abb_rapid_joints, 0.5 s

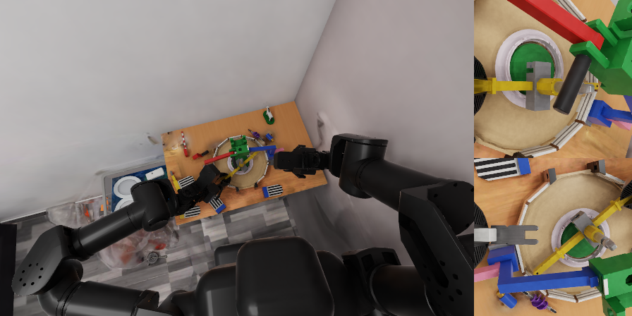R joints 3 -177 0 -140 -102 -11 18, 367 -141 150, 28 28 -92, 96 -15 25, 12. L joints -101 71 -107 -141 94 37 16, 363 76 64, 38 -59 -72, -84 -55 1, 10. Camera 163 52 908, 31 -4 -95, -15 -99 -1
T_ROB_R: MoveAbsJ [2.7,-177.4,-0.4,-140.3,-101.6,-10.8,18.3], vmax, fine, tool0;
T_ROB_R: g_MoveTo 12.0;
T_ROB_L: MoveAbsJ [-100.9,71.4,-106.6,-140.7,94.5,37.1,15.8], vmax, fine, tool0;
T_ROB_L: g_MoveTo 10.1;

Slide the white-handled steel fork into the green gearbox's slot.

T_ROB_R: g_MoveTo 0.0;
T_ROB_L: MoveAbsJ [-100.1,70.9,-107.0,-139.5,93.0,36.0,14.9], vmax, fine, tool0;
T_ROB_L: g_MoveTo 0.0;
